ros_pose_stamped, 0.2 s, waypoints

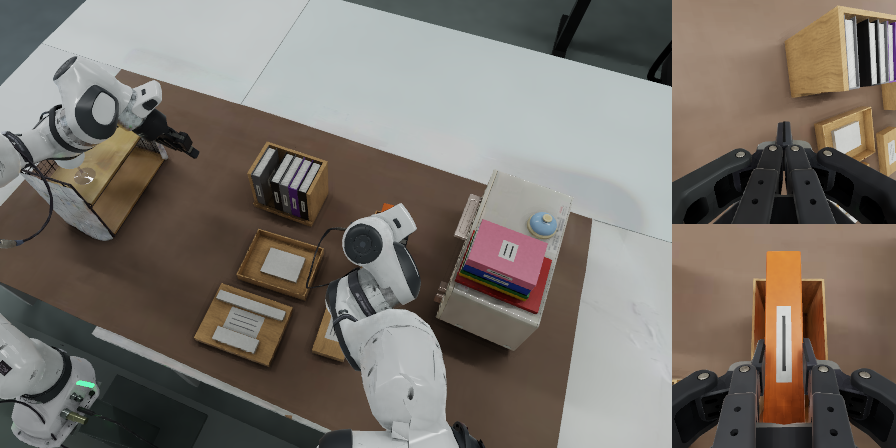R 577 -225 157, 57 4 -82, 10 -100 2, 27. L 591 292 202, 22 -49 -84, -14 -87 48, 1. Camera 5 -341 1189, 46 19 -87, 38 -93 0
right_pose: {position: {x: 0.5773, y: -0.2248, z: 0.1572}, orientation: {x: -0.954, y: -0.048, z: -0.297, w: 0.007}}
right_gripper: {position: 0.0273}
left_pose: {position: {x: 0.5912, y: 0.2917, z: 0.2017}, orientation: {x: 0.958, y: -0.038, z: 0.127, w: 0.253}}
left_gripper: {position: 0.0009}

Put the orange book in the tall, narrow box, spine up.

right_pose: {position: {x: 0.5733, y: -0.2199, z: 0.1379}, orientation: {x: -0.951, y: -0.046, z: -0.305, w: 0.012}}
right_gripper: {position: 0.0000}
left_pose: {position: {x: 0.5909, y: 0.2914, z: 0.2015}, orientation: {x: 0.958, y: -0.039, z: 0.125, w: 0.257}}
left_gripper: {position: 0.0013}
